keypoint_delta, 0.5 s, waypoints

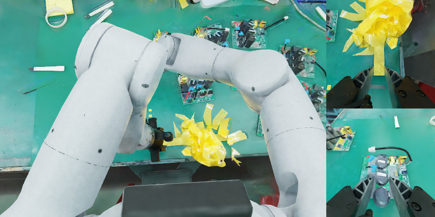R -121 855 339, -61 79 -4, -5 0 100, 30. L 3 874 111, 41 91 4, 9 0 -100, 26. Camera 898, 0 97 26, 100 0 0

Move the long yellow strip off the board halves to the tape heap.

R501495498502502474499501530 L499496500505499482499499520
